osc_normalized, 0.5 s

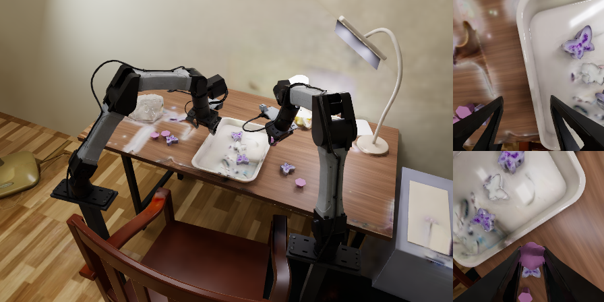R 364 -181 84, 15 22 -96, 78 -62 -2, 32. L 376 91 70, 22 -2 -98, -25 -97 -3, 74. Camera -608 -261 872, 72 20 -66, 27 -96 2

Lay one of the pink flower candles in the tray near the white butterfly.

[0.116, 0.177, -0.005, 0.003, -0.002, 0.000, 0.56, -0.117, 0.262, 0.007, -0.001, 0.112, 0.526, -0.53]
